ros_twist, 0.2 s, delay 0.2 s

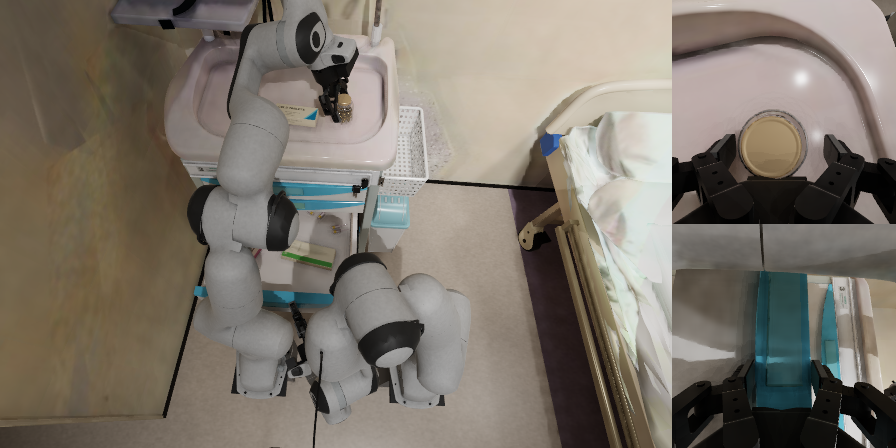R 97 150 169, 88 48 9, -9 -1 100, 49. L 581 39 519, -10 -34 -94, -97 25 1, 78. Camera -174 28 1250, 47 1 -88, 6 -100 2

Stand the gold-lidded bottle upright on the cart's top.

right_twist: {linear: {x: -0.042, y: 0.002, z: 0.000}, angular: {x: 0.00, y: 0.00, z: 0.00}}
right_gripper: {position: 0.009}
left_twist: {linear: {x: 0.012, y: 0.051, z: 0.068}, angular: {x: 0.00, y: 0.00, z: 0.00}}
left_gripper: {position: 0.079}
